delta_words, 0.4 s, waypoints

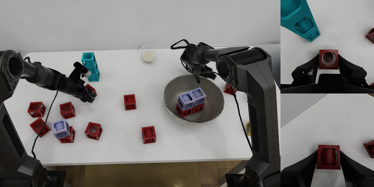R 260 673 609, 42 82 39, 69 0 -72, 53. L -228 673 498, 32 87 37, 76 0 -65, 49. Camera 695, -1 81 59, 100 2 0

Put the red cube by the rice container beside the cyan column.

R left 4 up 34 tipnear 1 ccw 2 close 33 L left 1 up 25 near 4 tipaway 0 open 19
